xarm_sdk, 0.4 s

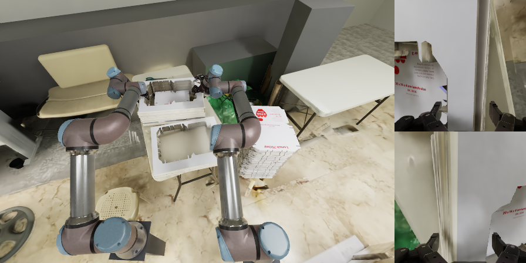R 935 1 117, 29 38 -88, -12 93 36, 84. L 880 417 112, 21 -33 -92, -12 92 -36, 77. Camera -74 -39 958, 62 4 -79, 3 -100 -2
right.set_servo_cartesian([935.0, 1.1, 117.4, 158.0, 18.4, -179.6])
right.set_gripper_position(811)
left.set_servo_cartesian([880.2, 416.8, 111.8, -158.5, 8.9, -168.9])
left.set_gripper_position(746)

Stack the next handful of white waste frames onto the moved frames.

right.set_servo_cartesian([935.2, 0.8, 118.4, 157.9, 18.3, -180.1])
right.set_gripper_position(409)
left.set_servo_cartesian([880.2, 417.2, 112.7, -158.5, 8.9, -168.9])
left.set_gripper_position(345)
